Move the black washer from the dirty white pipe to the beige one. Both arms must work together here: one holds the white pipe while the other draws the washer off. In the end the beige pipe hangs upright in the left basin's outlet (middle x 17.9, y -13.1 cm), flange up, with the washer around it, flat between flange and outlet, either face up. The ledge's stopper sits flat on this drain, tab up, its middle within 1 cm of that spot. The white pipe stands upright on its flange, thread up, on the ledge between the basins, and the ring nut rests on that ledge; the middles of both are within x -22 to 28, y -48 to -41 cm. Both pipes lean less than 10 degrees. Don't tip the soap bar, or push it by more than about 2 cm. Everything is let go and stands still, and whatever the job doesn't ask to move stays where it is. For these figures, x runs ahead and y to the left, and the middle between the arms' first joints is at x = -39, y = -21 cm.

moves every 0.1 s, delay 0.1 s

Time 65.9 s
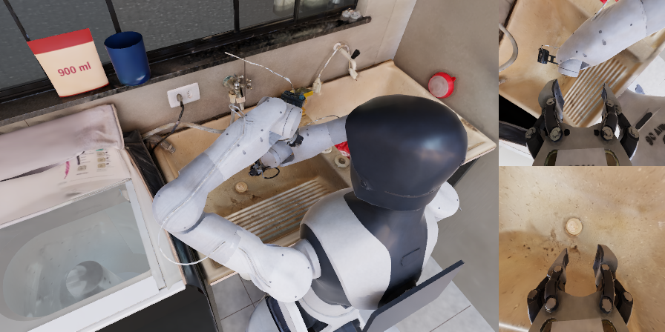C551 R503781465466588534567498574047e594686438 L529691428519585549590504457074e460655345

done
